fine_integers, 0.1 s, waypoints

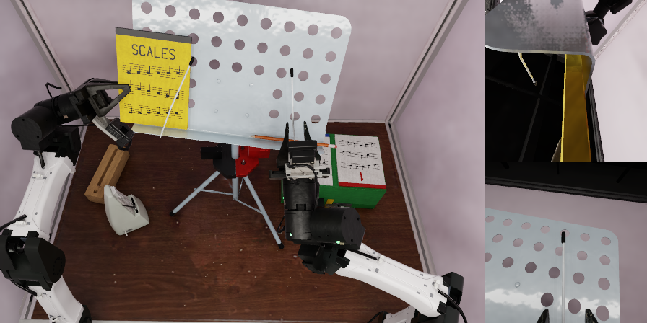R 277 -109 585, 90 5 44, -1 -99 13, 28. L 390 222 561, 13 -94 31, 89 -3 -46, 5. Camera -123 -12 1113, 53 0 -85, 1 -100 1
27720,-10893,58541,16183,1669,25961,2751,38974,22156,56056,6506,12962,-16461,459

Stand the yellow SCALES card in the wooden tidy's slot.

27751,-10897,58484,16245,1539,25882,2836,38714,22431,56591,6259,12837,-16386,0
